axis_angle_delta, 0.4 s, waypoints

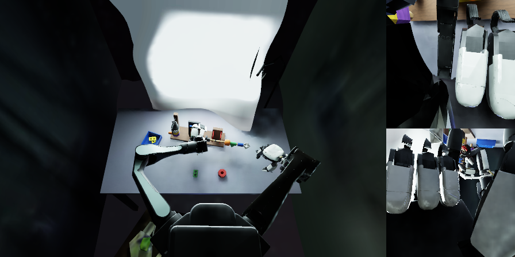R 343 -306 120, -23 71 -66, -91 -41 -12, 56, tips 42 117 75, 45 35 81, 22 79 11, 36 77 -2, 48 77 -19. L 529 74 150, 96 29 2, -1 11 -99, 28, tips 19 -100 81, 21 -45 82, 16 -73 18, 32 -72 8, 49 -71 -4. Camera -127 50 1248, 51 3 -86, 6 -100 0

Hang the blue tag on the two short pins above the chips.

right position: 0.0 0.0 0.0; rotation: -0.09 -1.00 -0.01 0.1; gripper: 6.0; thumb: 0.0 -0.1 0.0; index: 0.0 0.1 0.0
left position: -2.2 1.0 0.2; rotation: -0.83 -0.22 -0.51 0.7; gripper: 3.6; thumb: 0.0 0.0 0.0
